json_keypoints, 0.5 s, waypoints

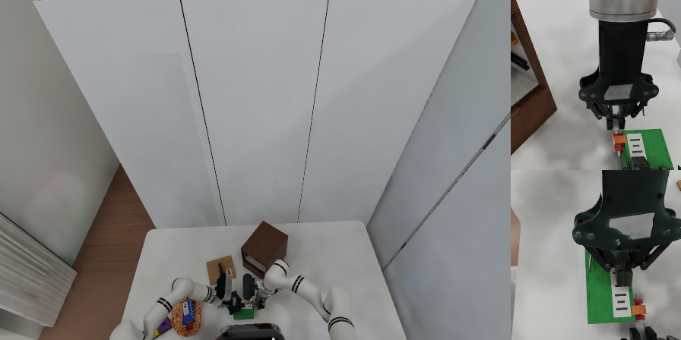R 321 -22 44, 0 24 -97, 100 0 0, 9. L 304 45 61, 0 -63 -78, -100 0 0, 0. Camera -48 -35 1271, 69 -1 -72, -4 -100 -3
{"right": {"points": [320.8, -51.4, 160.7, 306.1, -22.1, 44.3, 335.3, -22.0, 44.3]}, "left": {"points": [304.3, 120.8, 154.4, 294.0, 45.5, 61.0, 314.0, 45.5, 61.0]}}

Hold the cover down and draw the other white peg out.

{"right": {"points": [320.8, -83.7, 160.9, 310.6, -54.4, 44.5, 330.6, -54.4, 44.5]}, "left": {"points": [304.2, 123.2, 150.8, 293.6, 49.2, 56.4, 313.6, 49.1, 56.3]}}
